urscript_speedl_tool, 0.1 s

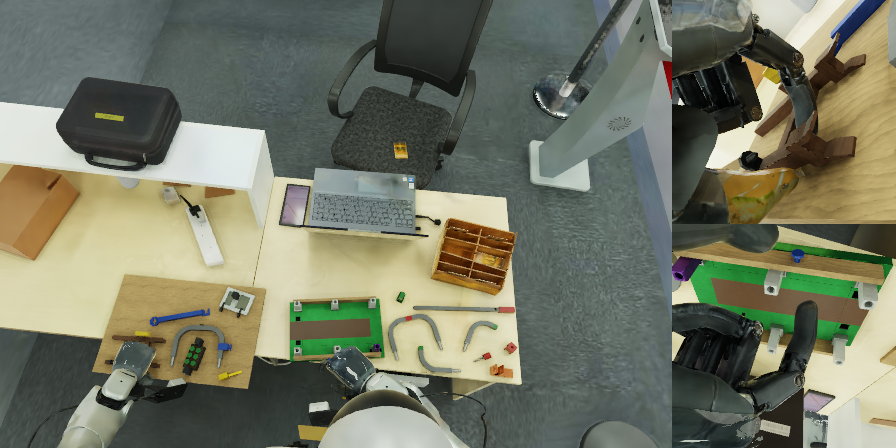R -4 1169 171, -41 91 4, -59 -30 75, 35, tips 26 107 127, 18 148 136, 2 107 74, -19 110 78, -39 109 74. L -513 1302 226, -38 93 2, -6 0 -100, 25, tips 55 -113 114, 58 -145 129, 28 -105 68, 7 -114 72, -12 -119 68. Camera 1320, 1 89 46, 100 -1 0

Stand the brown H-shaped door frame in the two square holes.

speedl(in_tool([0.000, 0.000, 0.000, 0.00, 0.00, 0.00]), a=5) # right
rq_move(143) # right
set_thumb([0.000, 0.000, 0.000]) # right
set_index([0.000, 0.000, 0.000]) # right
set_middle([0.000, 0.000, 0.000]) # right
set_ring([0.000, 0.000, 0.000]) # right
set_little([0.000, 0.000, 0.000]) # right
speedl(in_tool([0.000, 0.000, 0.000, 0.07, 0.00, -0.03]), a=5) # left
rq_move(255) # left
set_thumb([0.003, -0.054, -0.043]) # left
set_index([-0.026, 0.094, -0.022]) # left
set_middle([0.000, 0.000, 0.000]) # left
set_ring([0.000, 0.000, 0.000]) # left
set_little([0.000, 0.000, 0.000]) # left
